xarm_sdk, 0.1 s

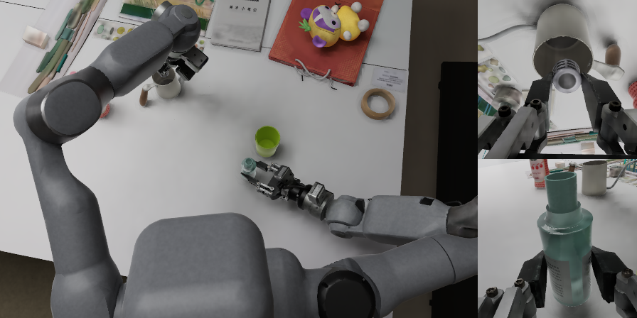R 346 -85 85, 57 77 -30, 81 -59 0, 41. L 645 135 137, 22 26 -94, -77 64 0, 26. Camera 22 -45 1159, 31 -1 -95, -7 -100 -1
right.set_servo_cartesian([345.9, -85.1, 85.0, 179.5, -72.4, 54.1])
right.set_gripper_position(393)
left.set_servo_cartesian([645.3, 134.6, 136.6, 179.9, 20.0, -130.0])
left.set_gripper_position(253)

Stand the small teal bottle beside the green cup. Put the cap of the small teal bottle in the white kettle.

right.set_servo_cartesian([331.3, -153.7, 93.0, 180.2, -72.9, 53.7])
right.set_gripper_position(0)
left.set_servo_cartesian([646.6, 137.0, 137.8, 179.9, 20.3, -129.9])
left.set_gripper_position(0)
